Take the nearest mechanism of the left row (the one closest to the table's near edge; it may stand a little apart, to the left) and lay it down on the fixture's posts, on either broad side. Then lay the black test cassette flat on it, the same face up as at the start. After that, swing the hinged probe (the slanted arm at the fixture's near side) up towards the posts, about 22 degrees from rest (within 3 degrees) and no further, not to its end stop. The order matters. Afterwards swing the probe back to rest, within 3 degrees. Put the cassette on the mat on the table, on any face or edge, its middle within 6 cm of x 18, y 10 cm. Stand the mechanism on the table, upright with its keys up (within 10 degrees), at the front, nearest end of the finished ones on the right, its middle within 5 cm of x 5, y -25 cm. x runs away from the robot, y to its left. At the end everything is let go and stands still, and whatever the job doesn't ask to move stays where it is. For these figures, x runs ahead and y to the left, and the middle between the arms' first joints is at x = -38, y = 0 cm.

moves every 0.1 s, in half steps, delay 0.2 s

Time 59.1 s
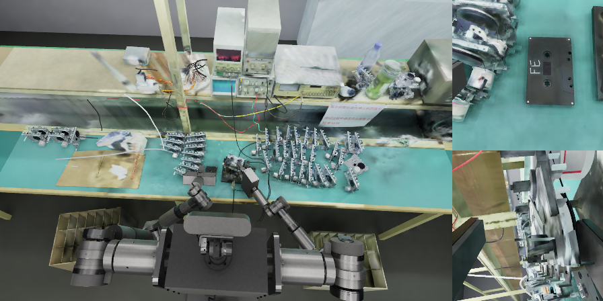C559 R516816412453513587497599483043e610810290 L471809400505577564600499494077e417804320

R500500500500500500485
R500500500500500500485
R500500500500500500485
R500480500
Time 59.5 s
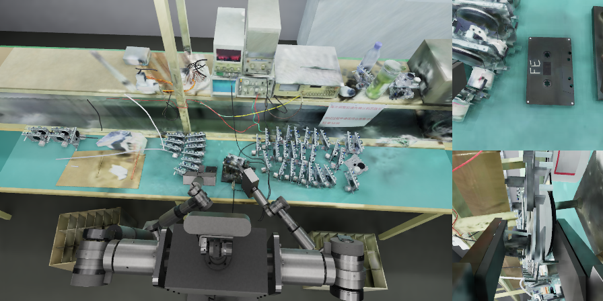C559 R516816412453513587497599483024e610810290 L471809400505577564600499494077e417804320

R500460498
R500452500
R500450502
R500470502
R500490502
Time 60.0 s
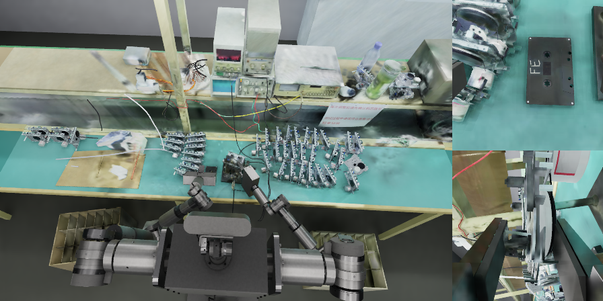C559 R516809412453514587497598482024e612809293 L471809400505577564600499494077e417804320

hold
hold
R508494492492504506490
R513486483483508515490
R515480479477510519490
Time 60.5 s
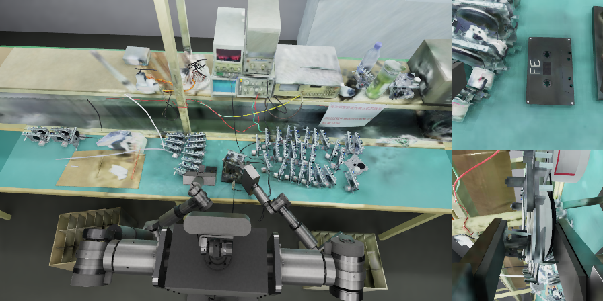C559 R516806412454514587496598482024e612809294 L471809400505577564600499494077e417804320

R517480477475512521490
R517478477475512523490
R517478475475512523490
R517478475475514523490
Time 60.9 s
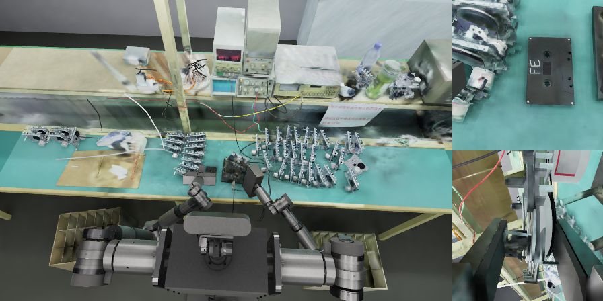C559 R520803408458524588480592466024e609810291 L471809400505577564600499494077e417804320

R517478475475514523490
R515478475475512523490
R517478475475512523490
R517476477475512521490
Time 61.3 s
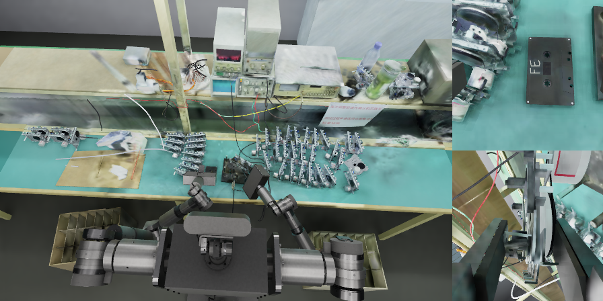C559 R524799403462534586461578452024e603811288 L471809400505577564600499494077e417804320

R517476477475512521490
R515474477475512523490e450502499
R515476477475514523490e446500501
R513478479479512523490
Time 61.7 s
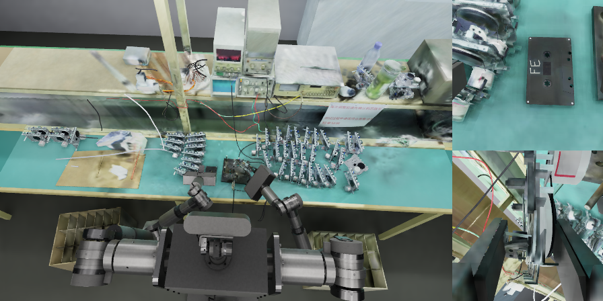C559 R528795397463545581445560442024e595811288 L471809400505577564600499494077e417804320

R513478481481510519490
R510488491489506511490
R500492500
hold
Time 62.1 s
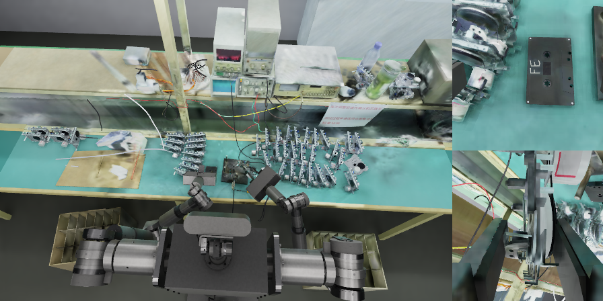C559 R531792393463553576433541439024e587811289 L471809400505577564600499494077e417804320

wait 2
R510512497496500500490e504502492
R538542492488502507490e516506469
R573574482479506513490e533508440
R608600468471510518490e543508417
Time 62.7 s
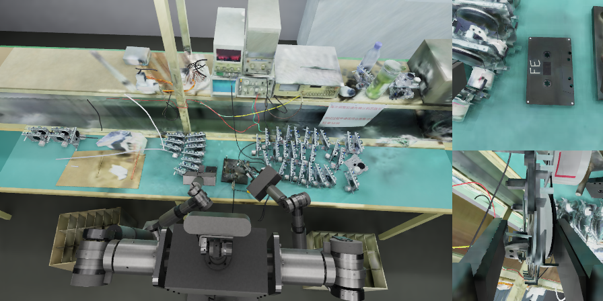C559 R532792393461553576431538438024e587811287 L471809400505577564600499494077e417804320

R632602456471514520490e553502403
R641594448475516519490e554496401
R635574448479514517490e551490409
R614554454485514511490e542488430
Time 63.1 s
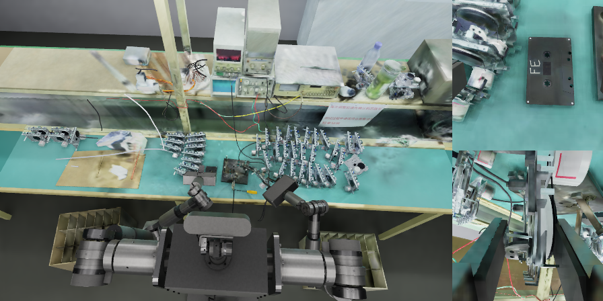C559 R554810386458560568423516438024e596812272 L471809400505577564600499494077e417804320

R572530470492510506490e527490454
R529514484e511496481
R508506496
hold
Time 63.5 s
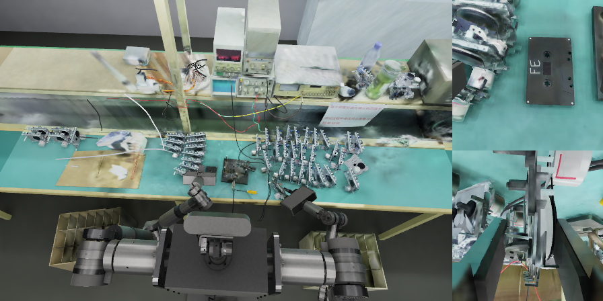C559 R573819378458563565418504443024e603810258 L471809400505577564600499494077e417804320

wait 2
R500502500
R500504500
R500506500
R500504500
R500504500
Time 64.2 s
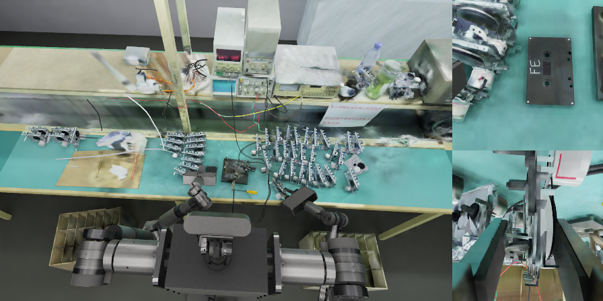C559 R574820378458563566418505443024e603810258 L471809400505577564600499494077e417804320

R500504500
R500506500
R498504500
R498504498
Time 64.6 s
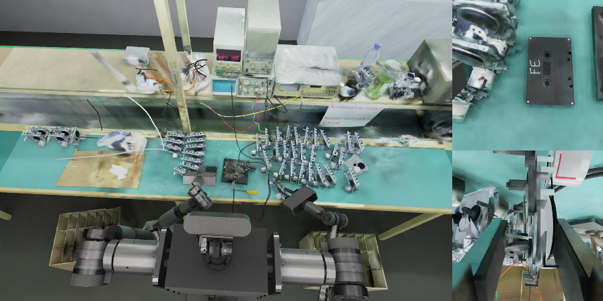C559 R575821378458563566418505443024e603810257 L471809400505577564600499494077e417804320

R500504500
R500506500
hold
R498504500
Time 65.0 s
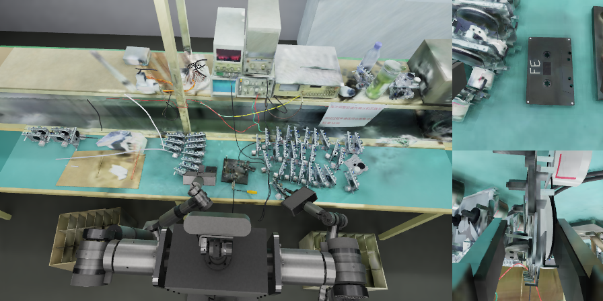C559 R574821378458563566418505443024e603810257 L471809400505577564600499494077e417804320

R500500500
R500500500
hold
hold
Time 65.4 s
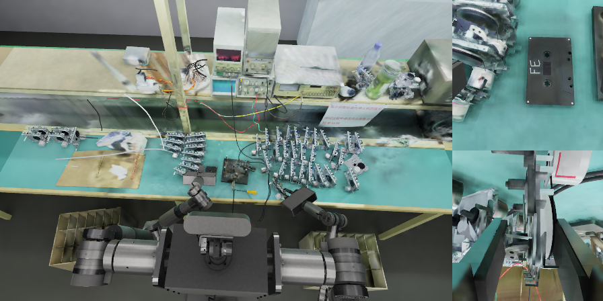C559 R574822378458563566418505443024e603810257 L471809400505577564600499494077e417804320

R500502500500500500523
R500500500500500500523
R500500500500500500510
hold
hold
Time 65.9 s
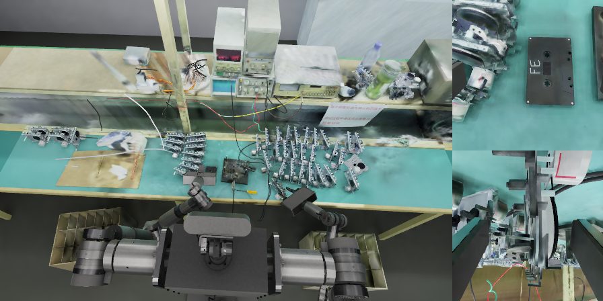C559 R574822378458563566418504443046e603810257 L471809400505577564600499494077e417804320

hold
R500468500
R500436500
R502420506
R502418506
R502450506
